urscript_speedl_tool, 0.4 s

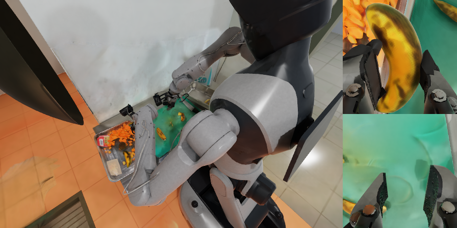R -27 777 681, -32 95 -2, -35 -9 93, 38. L -207 777 526, -36 87 35, 68 -1 73, 33. Camera 859, 0 78 62, 100 0 0

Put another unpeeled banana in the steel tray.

speedl(in_tool([0.121, -0.009, 0.076, -0.07, 0.04, 0.06]), a=5) # right
rq_move(175) # right
speedl(in_tool([-0.043, -0.101, 0.008, 0.01, 0.00, -0.04]), a=5) # left
rq_move(199) # left
